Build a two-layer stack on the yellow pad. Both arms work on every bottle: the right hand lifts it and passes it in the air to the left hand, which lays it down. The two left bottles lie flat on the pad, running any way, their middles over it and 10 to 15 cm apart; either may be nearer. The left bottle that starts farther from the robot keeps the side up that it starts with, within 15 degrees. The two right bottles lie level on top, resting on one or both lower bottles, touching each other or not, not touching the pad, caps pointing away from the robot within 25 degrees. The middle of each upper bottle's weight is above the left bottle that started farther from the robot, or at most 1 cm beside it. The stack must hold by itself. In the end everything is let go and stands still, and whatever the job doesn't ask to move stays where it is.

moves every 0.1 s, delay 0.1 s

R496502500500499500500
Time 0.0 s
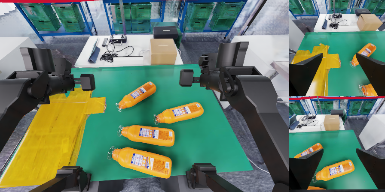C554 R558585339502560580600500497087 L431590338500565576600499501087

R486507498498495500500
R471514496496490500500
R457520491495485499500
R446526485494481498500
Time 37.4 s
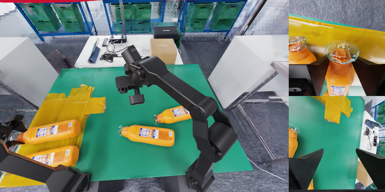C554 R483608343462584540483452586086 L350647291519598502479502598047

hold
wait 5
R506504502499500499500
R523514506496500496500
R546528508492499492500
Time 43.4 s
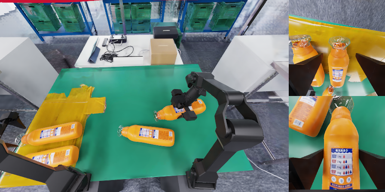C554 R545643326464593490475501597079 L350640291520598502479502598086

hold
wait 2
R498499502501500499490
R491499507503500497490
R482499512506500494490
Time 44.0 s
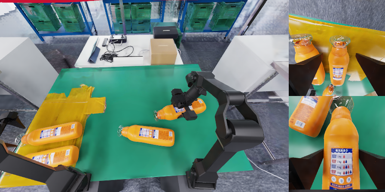C554 R544642326465593490474501597079 L350640291520598502479502598086

R472498517509501492490
R462495520513502492490
R452491522516503493490
R443486520518504495490
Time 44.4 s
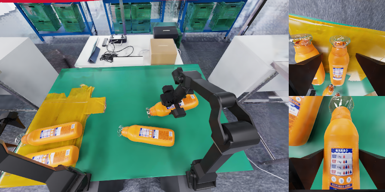C554 R532641333475597504475490596079 L350640291520598502479502598086

R435480516519505499490
R431475511520505503490
R429472504519506507490
R431468498518506511490
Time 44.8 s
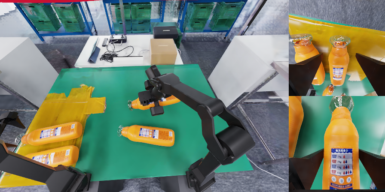C554 R505633339476592530481465592079 L350640291520598502479502598086

R437469491515505513490
R448472488511504512490
R461478489507503510490
R477486492504502507490
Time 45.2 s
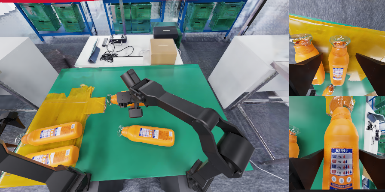C554 R482622335465580548494447584079 L350640291520598502479502598086

R492494497502501503490
R499498500
hold
hold
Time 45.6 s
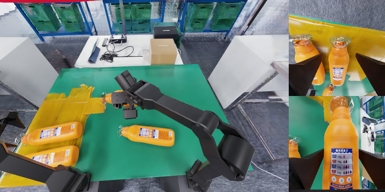C554 R478619334462577551498444583079 L350640291520598502479502598086

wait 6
L501499503
L505497510500501502500
L512494521499501503500
L520492532499502504500
L528489539499502506500
L536486544500503507500
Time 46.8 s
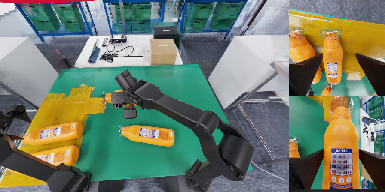C554 R478619334462577551498444583079 L356637301516599501481502598086

L544485548501504507500
L553483549503504507500
L561481547504504508500
L568481544505504508500
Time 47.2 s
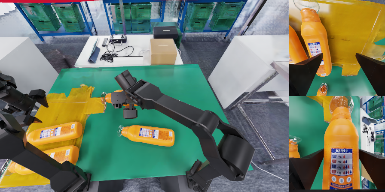C554 R478619334463577551498444583078 L375631320505600502487498599086

L573481539507504507500
L577480531509504505500
L579480523510504503500
L579481515510504502500
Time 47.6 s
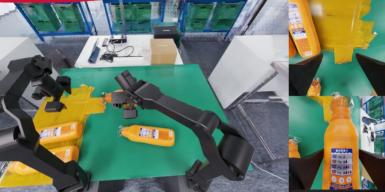C554 R478619334463577551498444583078 L405623334496599512493487599086

L576483508510503500500
L572484501510503499500
L566485495509503498500
L558487491508503497500
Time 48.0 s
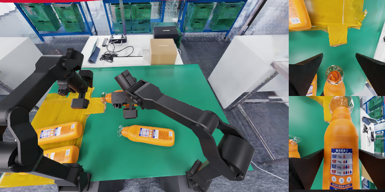C554 R478619334463577551498444583078 L435615337496596526499474596086

L549488490507503496500
L538491490505502497500
L528494491503501497500
L516496494
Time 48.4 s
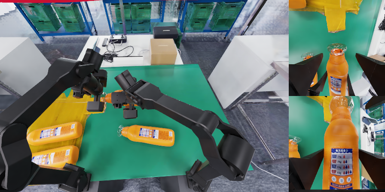C554 R478619334463577551498444583078 L453611333501594535501465594086

L506498498
hold
hold
hold
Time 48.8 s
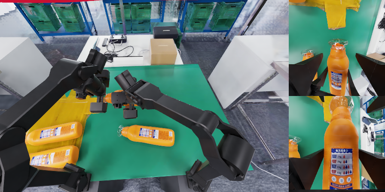C554 R478619334463577551498444583078 L456610332502593536500464593086

hold
L500512504
L502536512501498500500
L502544513500497500500
L501526506
L500505502
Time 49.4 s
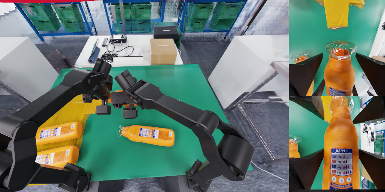C554 R478619334463577551498444583078 L456622335501593536498464593086

hold
hold
hold
hold
L500500500501500500460
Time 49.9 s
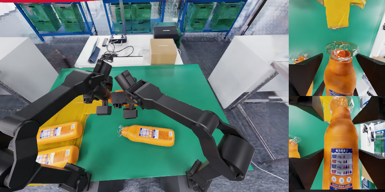C554 R478619334463577551498444583078 L456622335501593536497464593086

L500500500500500500460
L500500500500500500460
L500500500500500500460
L500501500500500500460
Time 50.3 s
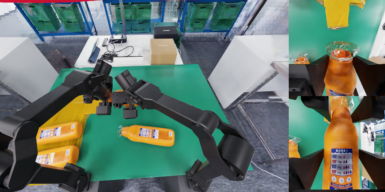C554 R478619334462577551498444583078 L456622335501593536497464593049

L499501500500500500460
L500501500500500500460
R500500500500500500514
R500501499500500500509
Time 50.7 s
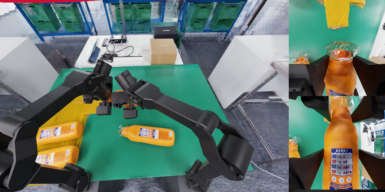C554 R478619334463577551498444583078 L456623335501593536497464593048

R501499500500501500508
hold
hold
hold
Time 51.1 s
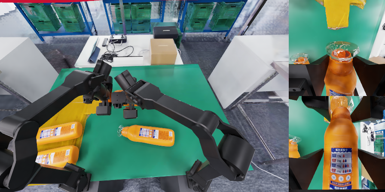C554 R478619334463577551498444583086 L456623335501593536497464593048

hold
R505489493
R514468479
R518464475
R511479485
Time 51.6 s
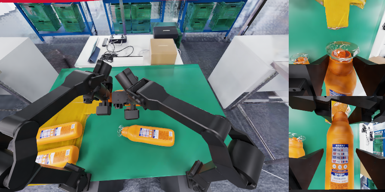C554 R481612330463577551498444583086 L456623335501593536497464593048

R504496496
hold
hold
hold
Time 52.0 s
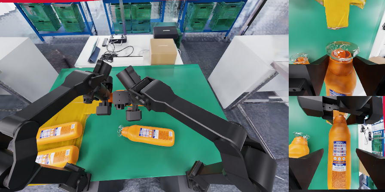C554 R483608327463577551498444583086 L456623335501593536497464593048

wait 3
L497500501499502501490
L494500502499503502490
L490499504499504504490
L487499505499505505490
L483498506499506506490
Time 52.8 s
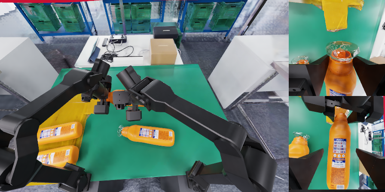C554 R483608327463577551498444583086 L453622336500594535502465594048

L480498505498508506490
L478498506497509507490
L475498507496509508490
L473499506496510509490
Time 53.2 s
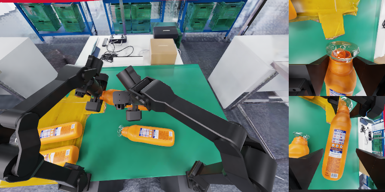C554 R483608327463577551498444583086 L445622339495594532515469594048

L470498506496511509490
L467498505495512509490
L465498504494513508490
L464498503493514508490
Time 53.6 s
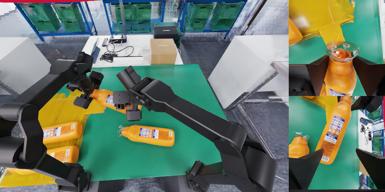C554 R483608327463577551498444583086 L433621342489596528533477592048

L463498501493514508490
L461498500493514508490
L461498498492515508490
L460498496491515507490
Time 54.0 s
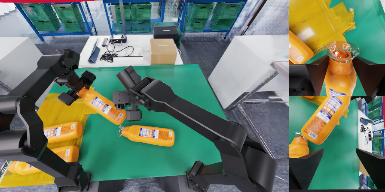C554 R483608327463577551498444583086 L418620342485597521552490585048

L460499494491515506490
L461499492491515505490
L461499491490515505490
L462499489490515504490
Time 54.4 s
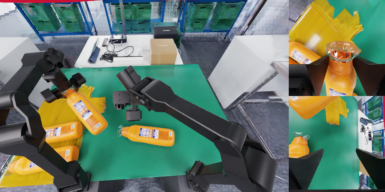C554 R483608327463577552498444583086 L402620340481597512569504572048

L463499488491515503490
L464500486491515502490
L466500486491514502490
L468500485491513501490
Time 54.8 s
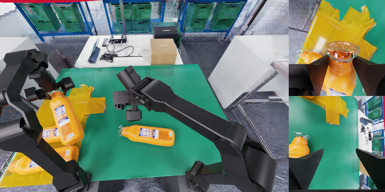C554 R483608327463577551498444583086 L387620335480598505582514555048

L470499484492513501490
L472499484492512500490
L475500484493511500490
L478501485493510499490
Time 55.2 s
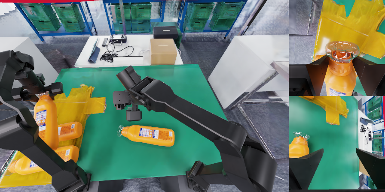C554 R483608327463577551498444583086 L375620329480598497590519538048

L481501487494510499490
L483499488495508499490
L486500488496507499490
L489500491497505499490
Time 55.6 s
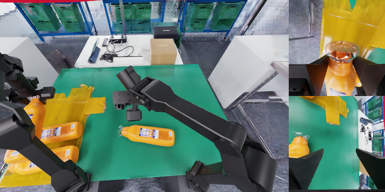C554 R483608327463577551498444583086 L368620324482598493595520526048

L493500494497504499490
L495500496
L498500498
hold
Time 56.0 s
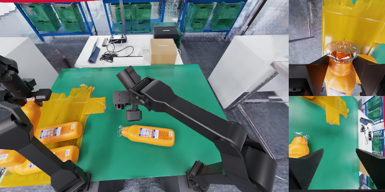C554 R483608327463577551498444583086 L365620322483598491596519521048

hold
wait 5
R502505497498500500500
R508519489492500501500
R517536478484502503500
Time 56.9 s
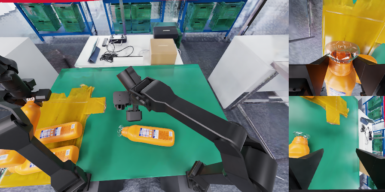C554 R484610326463578550498445584086 L365620322483598491596519521048

R523549465477503504500
R528553456473505504500
R528551451472506504500
R526544453473507504500
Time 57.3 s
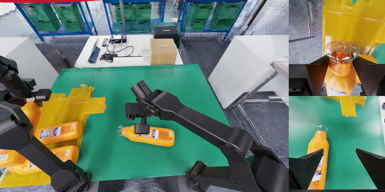C554 R493628312461588526505474596086 L365620322483598491596519521048

R521533460478507504500
R514520473486504503500
R506508489495502501500
R500501498
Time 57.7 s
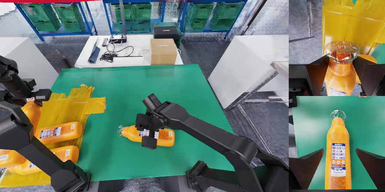C554 R501640298458590506514500599086 L365620322483598491596519521048

hold
hold
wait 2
R499502500 L500506500
R498505500 L500512500
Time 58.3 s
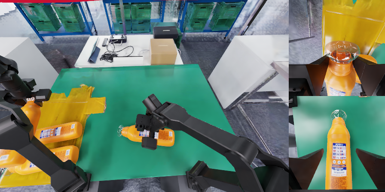C554 R501640298458590506514500599086 L365620322483598491596519521048

R498506500 L500515500
R498507500 L500515500499500500490
R498508500 L500515500
R498508499 L500515500
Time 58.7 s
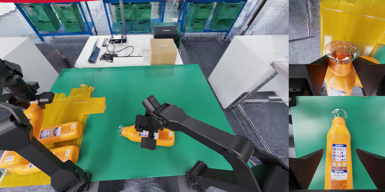C554 R500642298457590506514500599086 L365626322483598490596519521048

R498508499 L500514500
R499506499 L500511499
R498508500 L500511500499500500490
R497511500 L500513501
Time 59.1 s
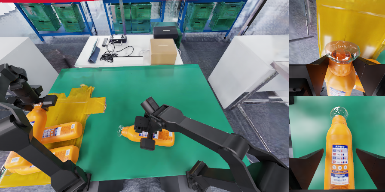C554 R499644298457590506514500599086 L365631322483598490596519520048

R497513500 L500514500
R497512501 L500515500499499500490
R497512500 L499515500
R498510500 L500512500
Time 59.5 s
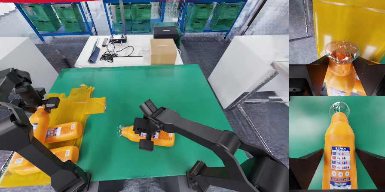C554 R497649298457590506514500599086 L365637321482598488596520520048

R499507500 L501508500
R499505501 L501505501
R499503500 L500503500
hold
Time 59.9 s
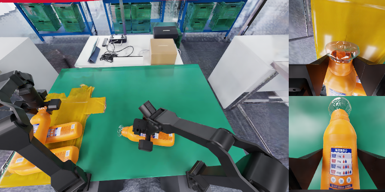C554 R497651298457590506514500599086 L365639321482598487596521520048

R500500500499501500460 L500501500499500499539
R501501499499501500460 L500501500500500499539
R501501499500500500460 L501501501500500500536
R501501499500500500460 L500501500500500500515
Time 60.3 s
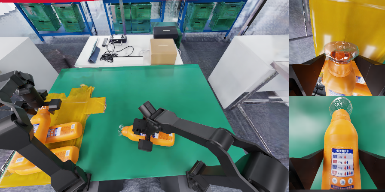C554 R497651298457590506515500599079 L365640321483598487596519520080

R500500500500500500460
hold
hold
hold
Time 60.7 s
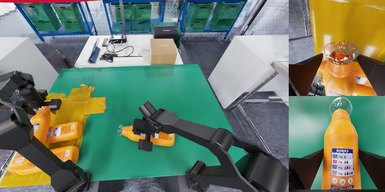C554 R497651298457590506515500599079 L365640321483598488596519521085

hold
R500494500 L500493500
R500488500 L501488500
R500487500 L500485500
R499488501 L500484500
R499489501 L499484501
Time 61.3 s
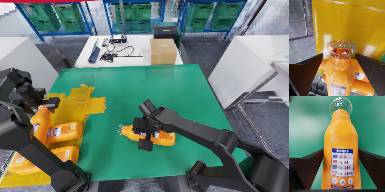C554 R497648298458590506515501599079 L365636321483598487596519520085

R499488501 L500484501
R499488501 L500485501
R499489501 L501485500
R499489501 L500485500
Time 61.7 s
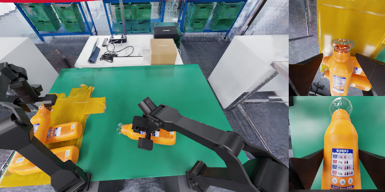C554 R497644298458590506515501599079 L365629322483598488596519521085

R500491500 L500489501
R500495500 L500496501
R500498501
hold
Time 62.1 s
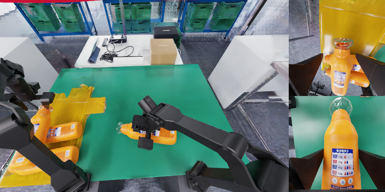C554 R497642298458590506515501599079 L365626322483598488596519521085

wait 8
R498498503501501499490
R493493513504504496490
R484485525509507494490
R477478534513511492490
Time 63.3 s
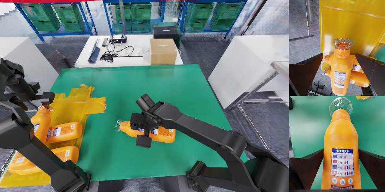C554 R495639302460591511518496598079 L365626322483598488596519521085

R472471539516513492490
R469466539518514493490
R468464534518514495490
R471467527516514497490
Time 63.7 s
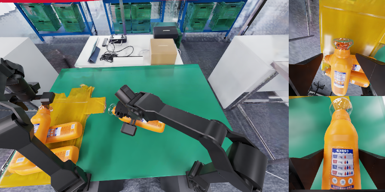C554 R483628316474589537533472590079 L365626322483598488596519521085

R475473519513511500490
R485483511509507500490
R494493504504503500490
hold
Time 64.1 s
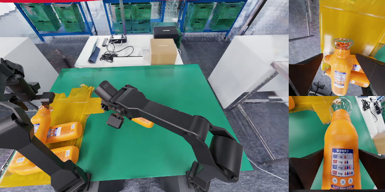C554 R475619323481582554543458580079 L365626322483598488596519521085

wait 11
L501499501
L506498504501498500500
L512497508503496500500
L519496513505495500500
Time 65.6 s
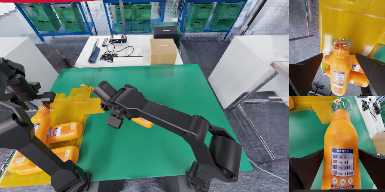C554 R475619323481582554543458580079 L366626323483598488596520522085

L525495516506494500500
L531494519507492499500
L536494520507490498500
L541492520508489497500
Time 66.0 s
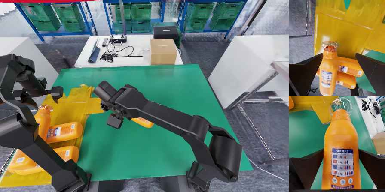C554 R475619323481582554543458580079 L377624329484598494593517533085

L546492519508489497500
L549491517508488496500
L552492516508487495500
L555491513508486493500
